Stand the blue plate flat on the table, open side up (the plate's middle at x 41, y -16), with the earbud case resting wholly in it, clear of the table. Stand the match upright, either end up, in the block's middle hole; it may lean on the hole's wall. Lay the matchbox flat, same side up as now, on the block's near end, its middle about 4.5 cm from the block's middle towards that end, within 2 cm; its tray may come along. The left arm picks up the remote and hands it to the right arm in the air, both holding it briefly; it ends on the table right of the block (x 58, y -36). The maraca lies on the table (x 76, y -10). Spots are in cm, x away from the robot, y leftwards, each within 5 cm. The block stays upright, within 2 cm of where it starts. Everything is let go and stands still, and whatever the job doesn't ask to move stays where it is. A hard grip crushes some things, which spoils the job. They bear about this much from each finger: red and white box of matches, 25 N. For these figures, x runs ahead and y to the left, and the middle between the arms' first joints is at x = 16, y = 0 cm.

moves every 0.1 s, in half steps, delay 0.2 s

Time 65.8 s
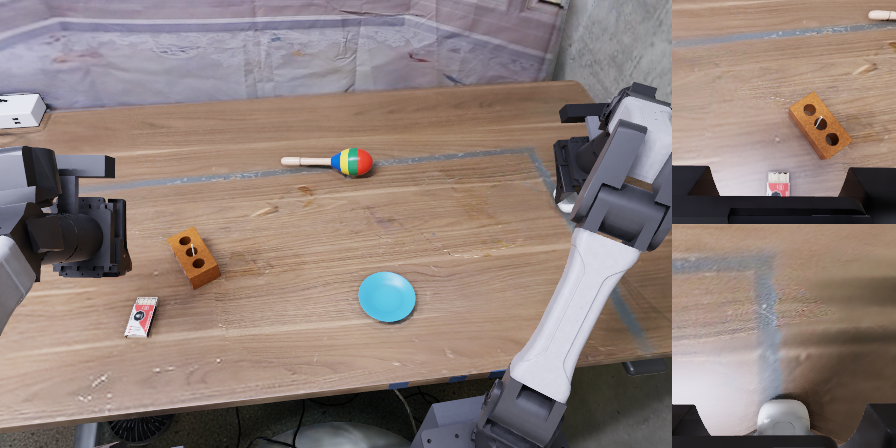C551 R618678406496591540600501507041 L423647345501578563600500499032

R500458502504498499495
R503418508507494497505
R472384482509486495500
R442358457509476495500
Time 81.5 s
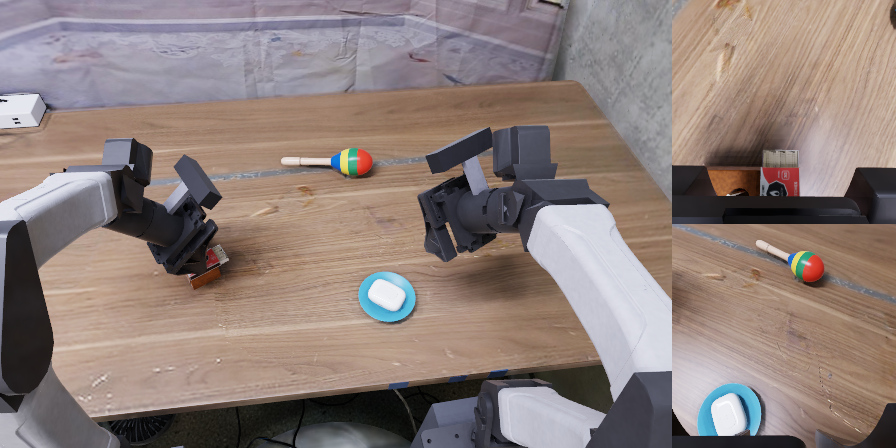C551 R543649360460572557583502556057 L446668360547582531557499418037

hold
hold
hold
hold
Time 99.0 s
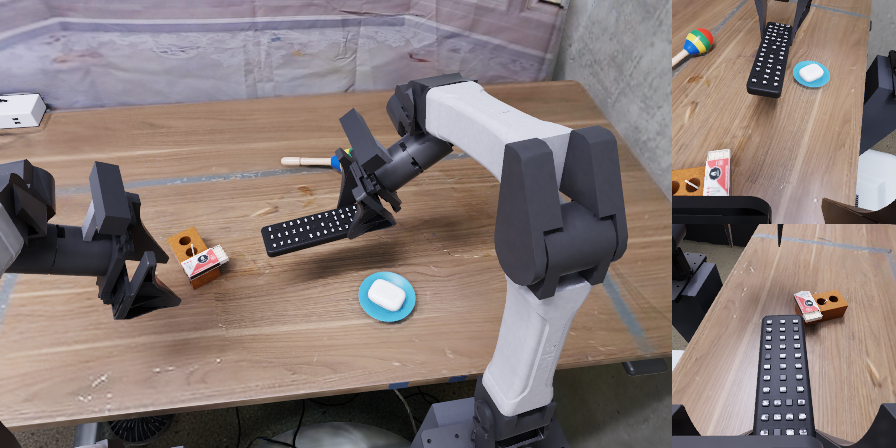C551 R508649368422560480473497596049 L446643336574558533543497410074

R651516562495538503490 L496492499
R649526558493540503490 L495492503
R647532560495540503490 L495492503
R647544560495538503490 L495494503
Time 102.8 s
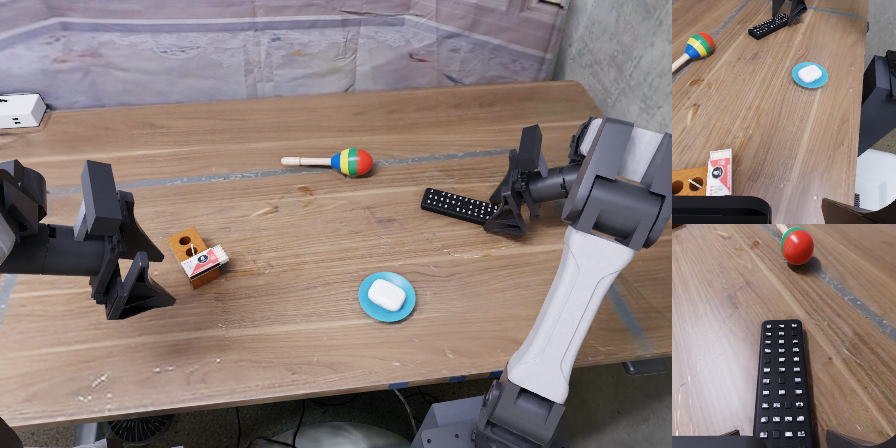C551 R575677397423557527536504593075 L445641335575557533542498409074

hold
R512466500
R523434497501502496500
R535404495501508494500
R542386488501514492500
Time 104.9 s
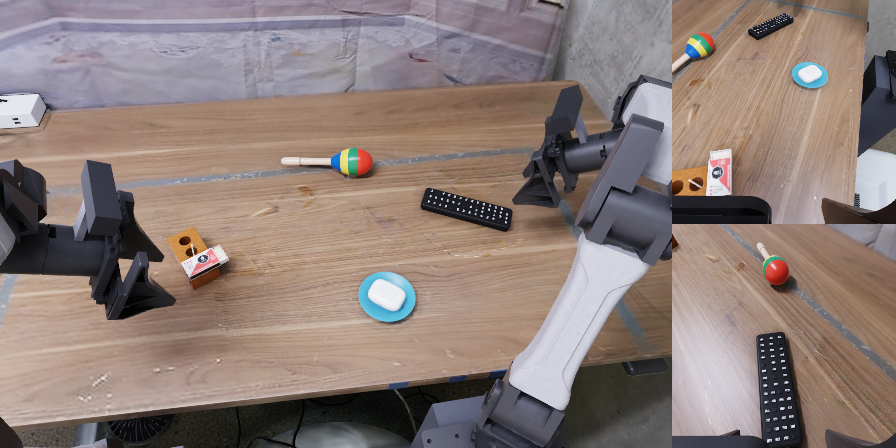C551 R584657395429561535547504588074 L445641335575557533542498409074

hold
hold
hold
hold
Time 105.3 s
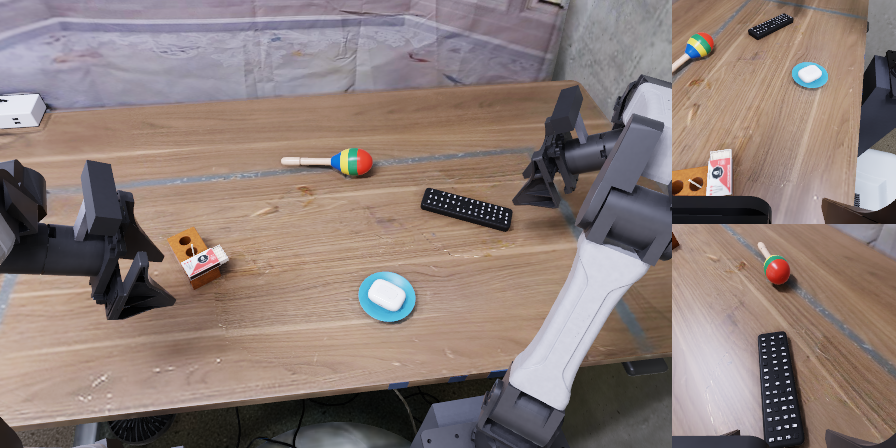C551 R584657394429561535547504588074 L445641335575557533542498409074

hold
hold
hold
hold
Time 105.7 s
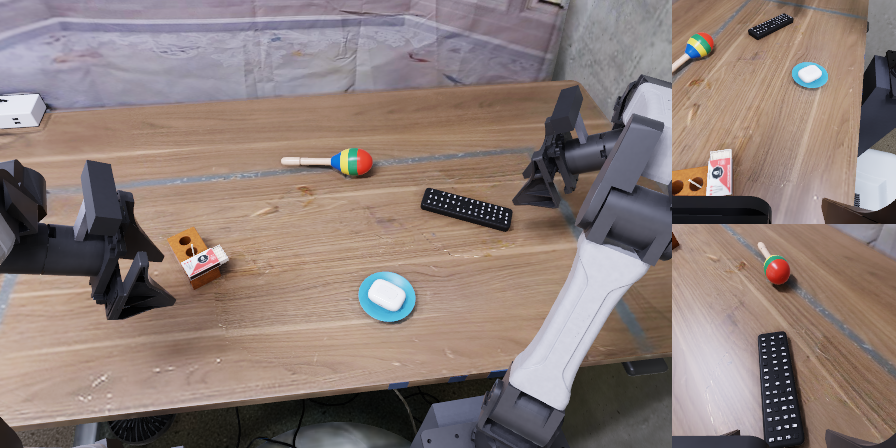C551 R584657394429561535547504588074 L445641335575557533542498409074

hold
hold
hold
hold
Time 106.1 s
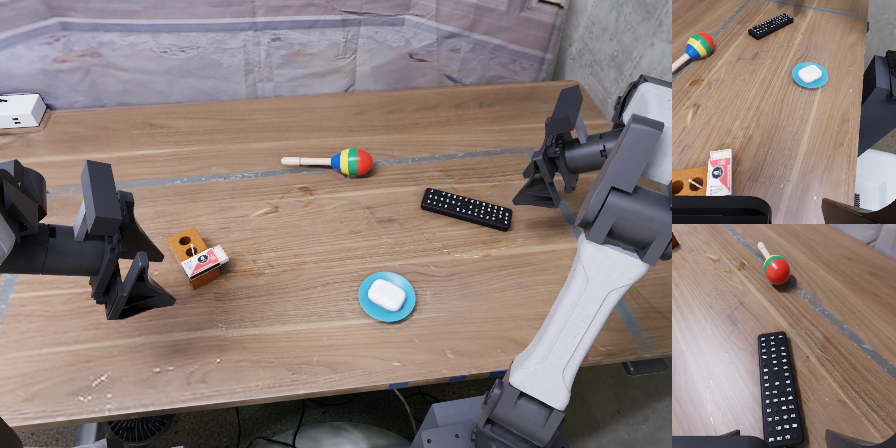C551 R584657394429561535547504588074 L445641335575557533542498409074

done
